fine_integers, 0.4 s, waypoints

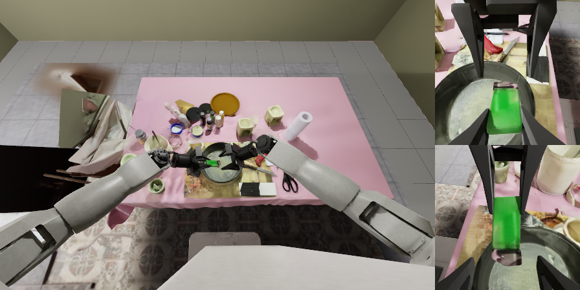R 458 32 189, -12 81 -57, 99 15 -1, 60. L 449 98 199, 11 -86 -49, -99 -14 1, 29. Base. Head 0 62. Camera 157 62 930, 46 -1 -89, -1 -100 1
45760,3235,18890,-14994,-17296,-7807,5962,44942,9753,19922,17025,-14798,9854,2880,0,0,0,5,10879

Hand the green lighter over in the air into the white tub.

47352,-6809,19739,-18923,-15226,-8019,6034,48226,18833,22259,18000,-17357,8018,0,0,0,7,0,10884
